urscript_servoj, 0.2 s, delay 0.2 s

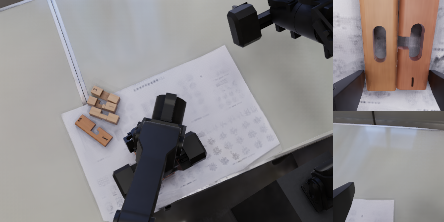R joints 1 70 73 -44 0 1, 353 -227 265, 75 0 -66, 0 -100 0, 86. L joints -40 96 56 -53 0 -41, 200 58 19, -2 2 -100, 0 -100 -2, 58. Camera 55 122 909, 28 -15 -95, -48 -88 0
servoj([0.0091, 1.2234, 1.2696, -0.7679, 0.0059, 0.0120]) # right
rq_move(0) # right
servoj([-0.7063, 1.6686, 0.9795, -0.9165, -0.0002, -0.7094]) # left
rq_move(83) # left

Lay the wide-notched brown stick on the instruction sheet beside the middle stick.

servoj([-0.6807, 1.6425, 1.0695, -1.0330, -0.0011, -0.6880]) # left
rq_move(57) # left
